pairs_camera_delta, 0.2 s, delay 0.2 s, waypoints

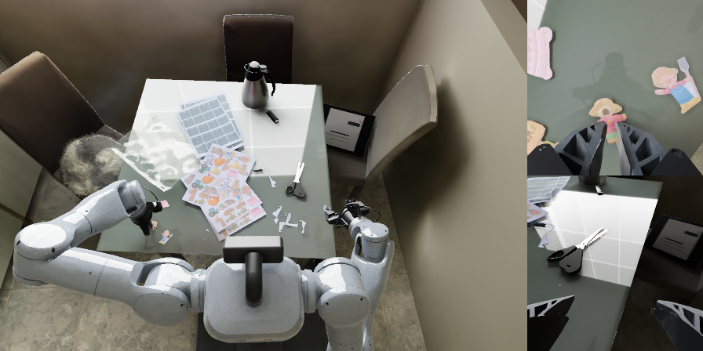R 271 113 1191, -25 -37 89, 96 -23 17, 79. L -433 189 1226, 0 49 87, 40 80 -45, 8. Camera 1183, 0 -49 -87

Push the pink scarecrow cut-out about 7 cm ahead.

L: position x=-1 y=+3 z=+7 rotation rx=+0.4 ry=+0.1 rz=+0.1 grip=-1
